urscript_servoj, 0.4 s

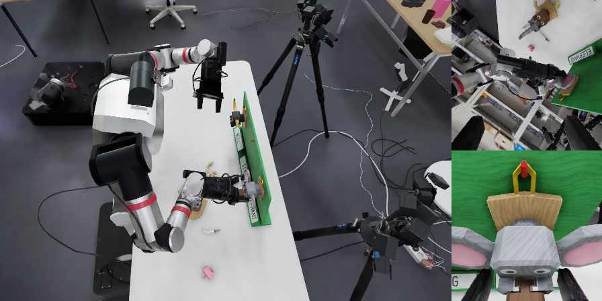R joints -26 -47 59 -116 39 67 2, 375 -165 191, 89 0 -45, -1 -100 -1, 68. L joints -30 57 4 -117 115 86 -74, 266 131 412, -17 -83 -54, 79 22 -58, 85. Camera 231 -695 1285, 7 57 -82, 99 -13 0
servoj([-0.4616, -0.8260, 1.0355, -2.0253, 0.6815, 1.1698, 0.0266]) # right
rq_move(57) # right
servoj([-0.5186, 0.9953, 0.0623, -2.0459, 2.0124, 1.4980, -1.2879]) # left
rq_move(8) # left

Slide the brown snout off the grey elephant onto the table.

servoj([-0.2794, -0.8479, 1.0096, -2.2315, 0.7265, 1.2326, -0.0975]) # right
rq_move(53) # right
rq_move(3) # left
